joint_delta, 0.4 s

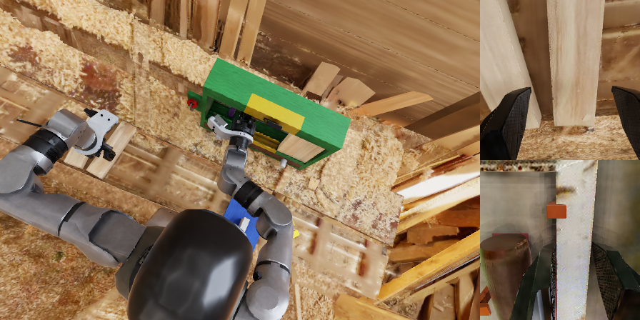R joints -70 -5 79 24 -5 57 -30, 417 62 181, 97 25 1, -1 0 100, 26. L joints 17 88 9 -2 -79 70 -8, 137 346 64, 4 0 -100, -1 -100 0, 62. Camera 71 32 857, 28 -3 -96, 46 -87 16

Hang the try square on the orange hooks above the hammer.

R493487512499498461508474 L500500500500500500500501
